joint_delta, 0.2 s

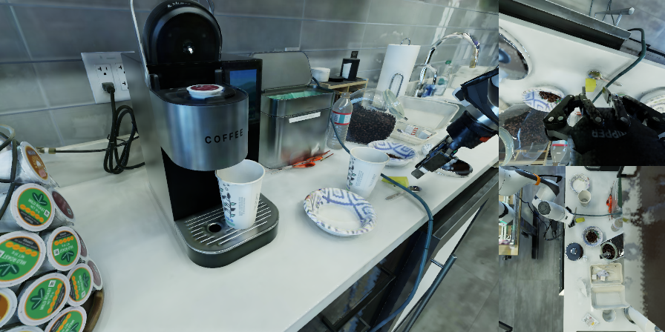R joints -23 3 18 -144 37 169 -56, 546 -58 61, 41 11 -91, -27 96 0, 45. Camera 338 618 373, 72 -48 -49, -55 -84 2

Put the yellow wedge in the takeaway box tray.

R497538504522512515477499
